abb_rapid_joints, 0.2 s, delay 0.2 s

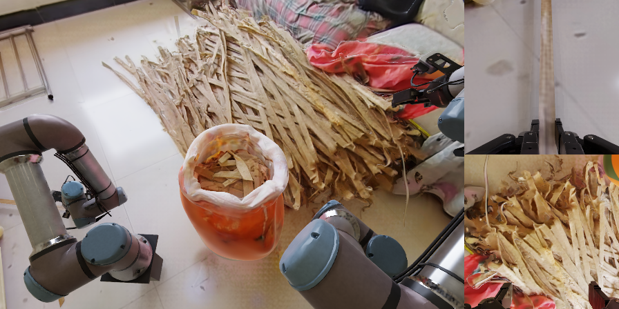R joints 46 -127 110 -95 -69 -42, 379 -442 745, 51 1 -86, -4 100 -1, 88. L joints 123 -18 124 -216 -67 131, 255 843 34, 2 48 -88, 100 -6 0, 21. Camera -150 50 1265, 53 0 -85, 5 -100 2
T_ROB_R: MoveAbsJ [45.6,-126.8,110.0,-95.2,-69.2,-41.9], vmax, fine, tool0;
T_ROB_R: g_MoveTo 87.6;
T_ROB_L: MoveAbsJ [123.2,-17.5,124.5,-215.5,-67.1,131.3], vmax, fine, tool0;
T_ROB_L: g_MoveTo 20.7;

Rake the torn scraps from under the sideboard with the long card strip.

T_ROB_L: MoveAbsJ [129.3,-17.0,122.4,-217.0,-70.2,140.0], vmax, fine, tool0;
T_ROB_L: g_MoveTo 0.0;
